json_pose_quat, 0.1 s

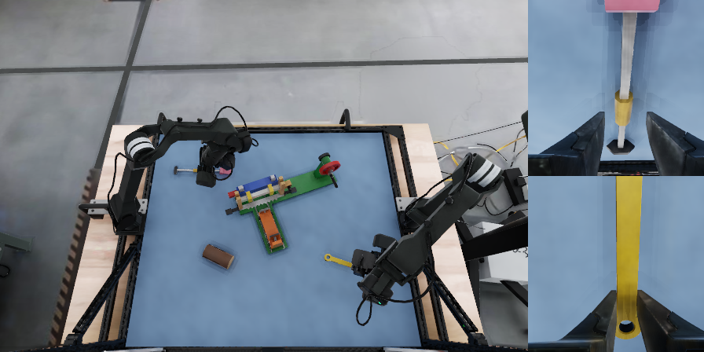R -167 -304 58, 1 0 -100, 94 -33 1, 13. L 196 243 33, 1 50 -87, -100 3 1, 27. Camera -301 10 1031, 42 1 -91, 0 -100 -1
{"right": {"position": [-0.167, -0.304, 0.058], "rotation": [0.001, 0.815, 0.579, 0.004], "gripper": 0.013}, "left": {"position": [0.196, 0.243, 0.033], "rotation": [0.182, -0.673, 0.694, 0.182], "gripper": 0.027}}

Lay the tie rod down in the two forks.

{"right": {"rotation": [0.001, 0.815, 0.580, 0.004], "gripper": 0.000}, "left": {"position": [0.197, 0.245, 0.030], "rotation": [0.183, -0.671, 0.695, 0.182], "gripper": 0.028}}
